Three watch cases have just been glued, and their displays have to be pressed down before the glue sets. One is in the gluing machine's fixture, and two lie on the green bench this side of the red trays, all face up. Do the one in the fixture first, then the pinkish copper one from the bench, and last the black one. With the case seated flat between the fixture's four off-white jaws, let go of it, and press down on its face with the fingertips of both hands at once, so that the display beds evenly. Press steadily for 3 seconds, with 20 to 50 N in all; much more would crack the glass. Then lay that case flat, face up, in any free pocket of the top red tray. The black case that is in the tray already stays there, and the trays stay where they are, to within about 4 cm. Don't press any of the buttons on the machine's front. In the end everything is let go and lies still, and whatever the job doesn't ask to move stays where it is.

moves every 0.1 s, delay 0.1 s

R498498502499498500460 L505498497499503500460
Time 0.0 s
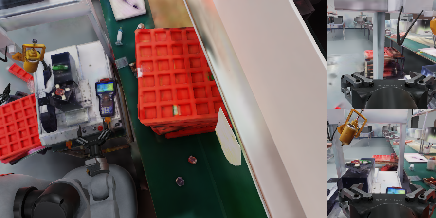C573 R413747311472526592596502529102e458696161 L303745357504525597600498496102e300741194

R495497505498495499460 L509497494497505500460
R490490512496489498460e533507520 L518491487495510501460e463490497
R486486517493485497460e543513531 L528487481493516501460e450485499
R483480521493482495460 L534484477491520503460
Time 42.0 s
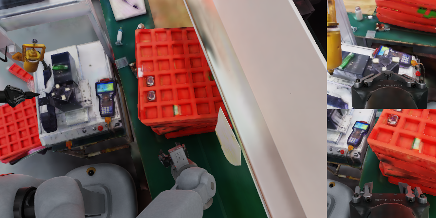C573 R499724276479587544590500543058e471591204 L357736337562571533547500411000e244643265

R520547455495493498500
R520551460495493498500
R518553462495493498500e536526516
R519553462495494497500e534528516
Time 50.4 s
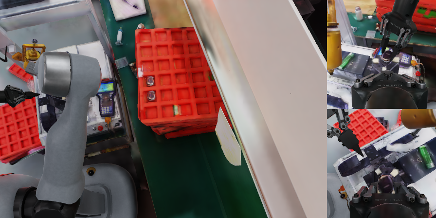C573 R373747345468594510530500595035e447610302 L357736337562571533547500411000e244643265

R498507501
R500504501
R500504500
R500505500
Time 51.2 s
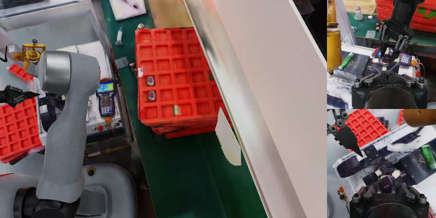C573 R371751345467594510530500595035e446612304 L357736337562571533547500411000e244643265

R502501501e504503501
hold
hold
hold
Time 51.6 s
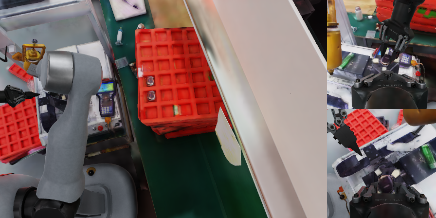C573 R372751345467594510531500595035e447613304 L357736337562571533547500411000e244643265

R500500500500499499515
R500500500500499499515
R500494500500500502514 L505503503
R500488500501500504505 L509506506
R501486500504500511500 L519512511
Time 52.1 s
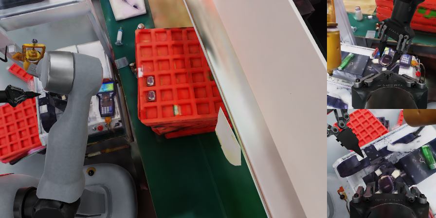C573 R372749345465593511530500595048e451613303 L359737338562571533546500411000e246643269

R503488498505500516500 L525516516
R509497494505501520460 L524516514
R508501494506500522460 L518514513
R510508492503501517461 L511512509
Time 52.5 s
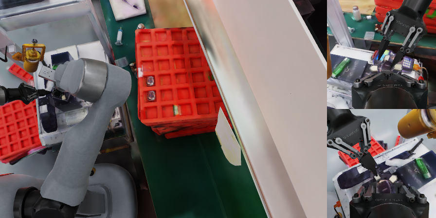C573 R372745345440578519529499596019e466618299 L368744343562571533546500411000e252646277

R507510494501501512480e529528495 L507510506
R503508497501500506495e515518498 L503508504
R502506499 L503507502
L501505502
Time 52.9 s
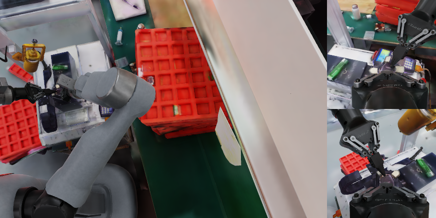C573 R374748344433571520530501596000e475626298 L370747344562571533546500411000e255647281

L501503501
Le498506499
Le498505499
hold
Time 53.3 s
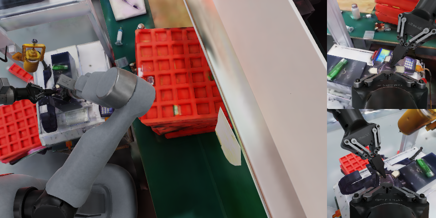C573 R374748344433571521530500596000e475626298 L371748344562571533546500411000e255649281

hold
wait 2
R500502500 L498502500
R501503500 L498504499
R502504499 L498506499
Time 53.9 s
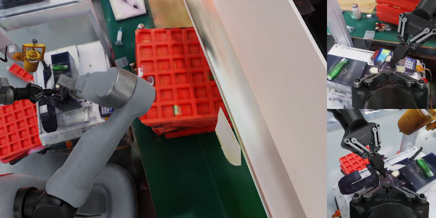C573 R374749344433571521529500596000e475626298 L371748345562571533547500412000e255649281

R502504499 L497507498
R503504499 L497507498
R504506499 L496508498
R505507499 L496509497
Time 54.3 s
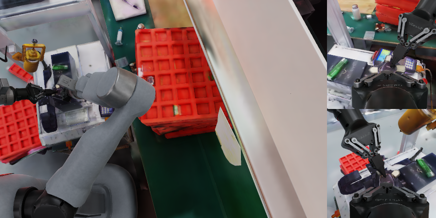C573 R374749344432570521529500596000e475627298 L371748345563570533546501411000e255650281

R505508499 L495510497
R505508499 L495510497
R505508499 L495510497
R505508499 L495511497
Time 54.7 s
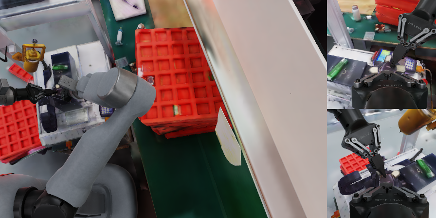C573 R374749344431570521529500596000e475627298 L371748345564570534546501411000e254650281

R505508499 L495511497
R505507499 L495511497
R505507499 L495511497
R505507499 L494511497
R505506499 L494511497
R505506499 L495511497
R505506499 L495511497
R505506499 L494511497
R505506499 L494511497
R505506499 L494511497
R505507499 L494512497
R505507499 L494512497
R505507499 L494512497
R505507499 L494512497
R505507499 L494511497
R505507499 L494511497
R505508499 L494511497
R505508499 L495511497
R505508499 L495511497
R505507499 L494511497
R505507499 L495511497
R505507499 L495511497
R505506499 L495511497
R505506499 L495510497
R505506499 L495510497
R505506499 L495510497
R505506499 L495510497
R505507499 L495510497
R505507499 L495510497
R505507499 L495510497
R505507499 L495510497
R505507499 L495509497
R505507499 L495509497
R505508499 L495509497
R505508498 L495510497
R505508498 L495510497
R505501499 L495506497
R505495499 L495503497
R502495500499501498540 L495493497
R496496501499501500540 L495484497
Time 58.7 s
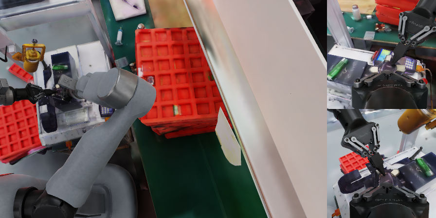C573 R375748344433571521529500596003e475626298 L370748344562571533547501411000e254649280

R492500502499500500540 L492478494
R490502503500500500523 L487478490
R494502502500500500510 L481484487499501500540
R498502500 L480488485499501500540
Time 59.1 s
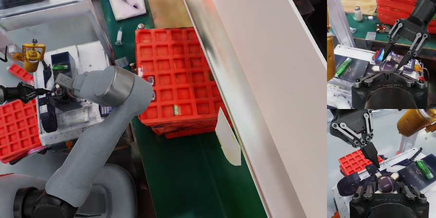C573 R372748345433571521530500596048e473626299 L364740341562571533546500411007e249645273

R500505500 L482491488500500500540
R499508500 L486493489500501500533
R499507500 L491495492500501500520
R500504500 L494497495500500500511
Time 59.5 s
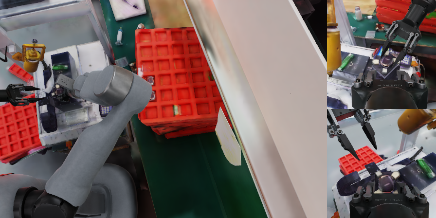C573 R372751345433571520530501595048e473627300 L357736338562571533546500411056e244644266

L498499496
L499500498
R500500500500500500460
R500500500500500500460
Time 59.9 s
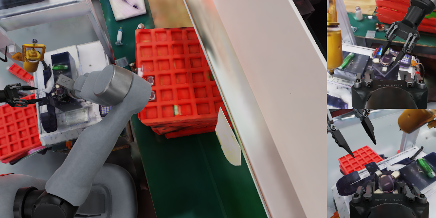C573 R372751345433571520530501595039e473628300 L357736337562571532546500411059e243644265

R500501500500500500461
R500501500500500500465
R500500500500500500465
R501500500500500500465
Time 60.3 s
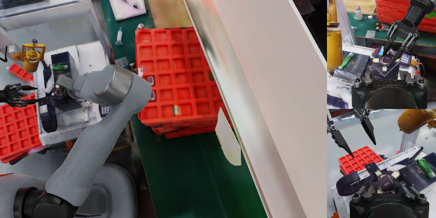C573 R372751345432571521530501595035e473628300 L357736337562571532546500411059e243644265

R501496500
R500492500
R501481500
R503473500500501499490
R517470505499505497490
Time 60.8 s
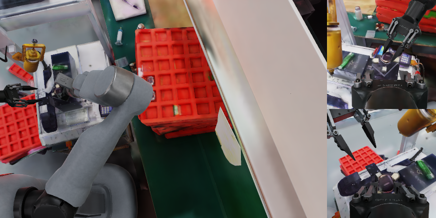C573 R373745345434572521530500595035e476624296 L357736337562571532546500411059e243644265

R530471506499507496490e524484469
R547472510498511494490e531486460
R556473512497513493490
R560472514497515493490
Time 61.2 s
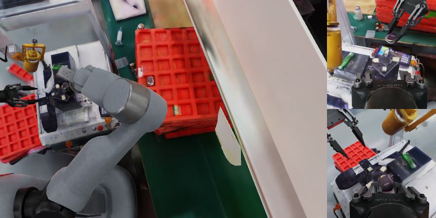C573 R388737348442578526541501591035e483619285 L357736337562571532546500411059e243644265

R561473514497515493490 Le502494502
R561473513496514494490 Le502494502
R562472515496515494490e510487466
R564474516497517494490
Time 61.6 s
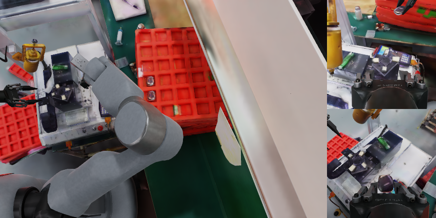C573 R416726353459586531562501579035e491613268 L357736337562571532546500411059e244643265

R563475515497517495490
R564481515499519499490
R566484516502522502490e504491471
R567491513505525504490e506494467
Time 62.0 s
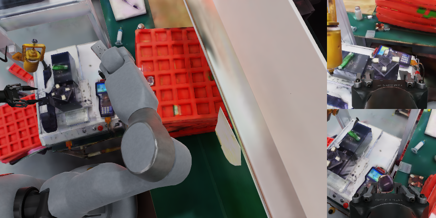C573 R441719358470588538581501559035e495611256 L357736337562571532546500411059e244643265

R568494513509527504490
R559500509511526505490
R551503506512524506490e513512471
R538504504512520505490e508508479
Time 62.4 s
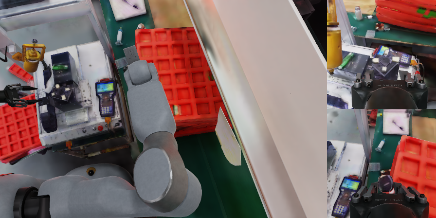C573 R465717364483580557596499529035e499613245 L357736337562571532546500411059e244642265

R532506502510517502490
R517505501506510502490
R509502500504506502490
R504499501502503501490 Le502495502
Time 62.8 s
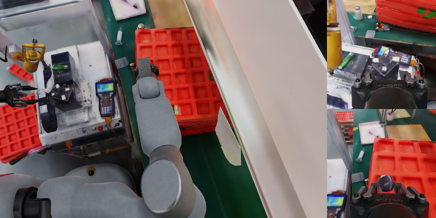C573 R477719365494571570600500508035e501615239 L357736337562571532546500411059e244642265

Le502495502
hold
hold
hold
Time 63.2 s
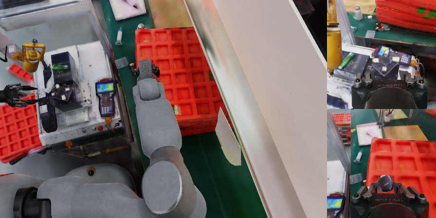C573 R477719365494571570600500508035e501616239 L357736337562571532546500411059e244641265

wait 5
R501502503
R503505506
R504510505
R503513503
R502514501
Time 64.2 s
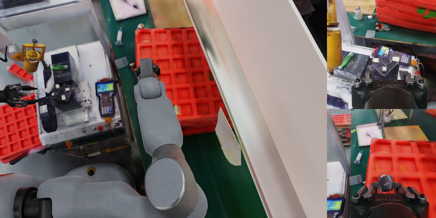C573 R478722367494571570600501508035e503619241 L357736337562571532546500411059e244641265

R501514500
R501512500
R501510500
R501506500
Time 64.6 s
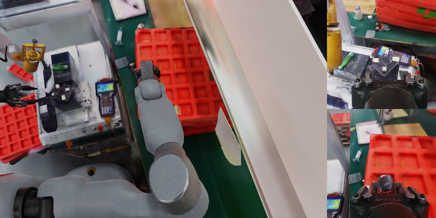C573 R478726367494571570600501508035e504621242 L357736337562571532546500411059e244641265

R501504500
R501502500
R502502500
R502501500
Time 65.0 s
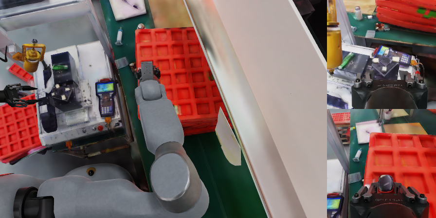C573 R478727367494571570600501508035e504622243 L357736337562571532546500411059e244641265

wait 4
R501501499500499500514
R500500499500499500505
R501496499
R501493499
R500482499500500500505
